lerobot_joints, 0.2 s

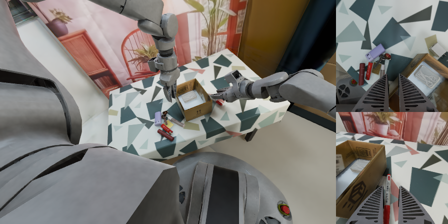R joints -12 -32 -58 -94 43 -42 6, 594 92 47, 45 61 -65, 81 -59 0, 40. L joints -79 36 158 -103 137 -18 52, 456 295 133, -9 7 -99, 97 -23 -10, 26. Base. Head 25 54. Camera 29 48 643, 51 36 -78, 32 -92 -22
{"right_j1.pos": -12.5, "right_j2.pos": -32.0, "right_j3.pos": -57.8, "right_j4.pos": -94.3, "right_j5.pos": 43.4, "right_j6.pos": -41.5, "right_j7.pos": 6.3, "right_grip.pos": 33, "left_j1.pos": -78.8, "left_j2.pos": 36.0, "left_j3.pos": 157.6, "left_j4.pos": -103.0, "left_j5.pos": 136.8, "left_j6.pos": -18.4, "left_j7.pos": 51.5, "left_grip.pos": 22, "forward.pos": 0.0, "left.pos": 0.0, "turn_left.pos": 0.0, "pan.pos": 25.0, "tilt.pos": 53.9}

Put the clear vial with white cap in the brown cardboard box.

{"right_j1.pos": -12.5, "right_j2.pos": -33.0, "right_j3.pos": -56.9, "right_j4.pos": -95.0, "right_j5.pos": 43.4, "right_j6.pos": -41.2, "right_j7.pos": 8.7, "right_grip.pos": 35, "left_j1.pos": -78.8, "left_j2.pos": 36.0, "left_j3.pos": 157.6, "left_j4.pos": -103.0, "left_j5.pos": 136.8, "left_j6.pos": -18.4, "left_j7.pos": 51.5, "left_grip.pos": 23, "forward.pos": -0.1, "left.pos": 0.0, "turn_left.pos": 0.0, "pan.pos": 25.0, "tilt.pos": 53.8}
